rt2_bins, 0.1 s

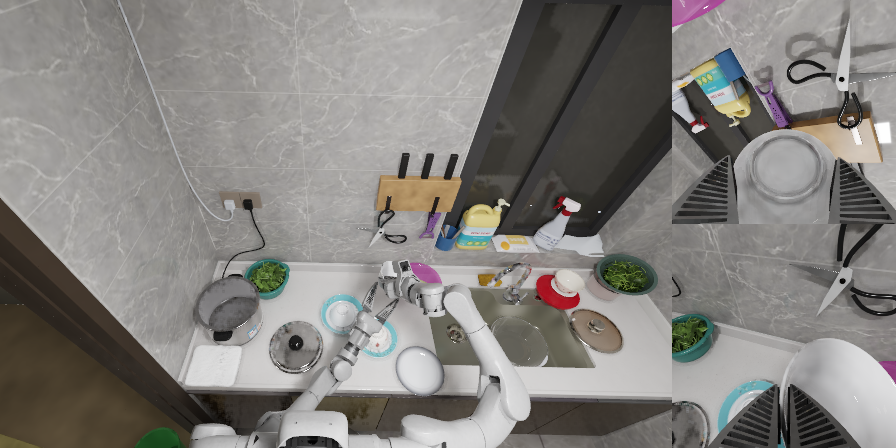R 601 -219 389, 66 29 -69, 34 -94 -7, 8. L 594 -244 309, 77 -54 33, 38 81 45, 97. Camera -116 -33 1420, 70 -1 -71, 1 -100 2

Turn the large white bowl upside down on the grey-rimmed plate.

0 128 128 128 128 128 128 255 129 126 130 128 128 128 48
